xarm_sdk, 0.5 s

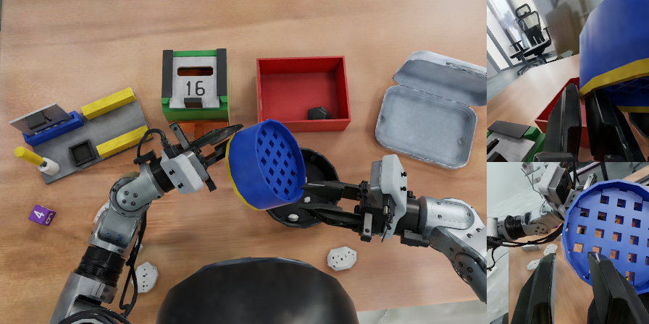R 197 -71 162, 26 96 -11, 88 -28 -39, 23. L 300 15 132, 44 -89 9, -79 -44 -43, 6. Camera 113 16 689, 25 -1 -97, -4 -100 0
right.set_servo_cartesian([197.0, -71.4, 162.1, -105.2, -66.1, -1.0])
right.set_gripper_position(241)
left.set_servo_cartesian([299.6, 15.1, 131.8, -78.0, -63.7, -164.2])
left.set_gripper_position(59)

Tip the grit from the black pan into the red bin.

right.set_servo_cartesian([205.2, -77.3, 151.7, -112.7, -65.5, 2.0])
right.set_gripper_position(253)
left.set_servo_cartesian([284.9, 19.6, 150.7, -86.5, -49.4, -164.4])
left.set_gripper_position(0)
